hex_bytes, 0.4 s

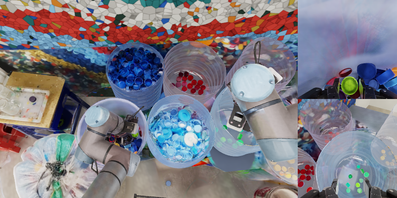R 325 613 240, 39 90 21, 54 -4 -84, 49. L -69 921 203, 37 93 1, -22 10 -97, 39. Camera 1005, 0 92 38, 100 0 0

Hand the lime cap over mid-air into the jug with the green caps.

74A78D7B87C86E87BC6F27F880181E800800800978
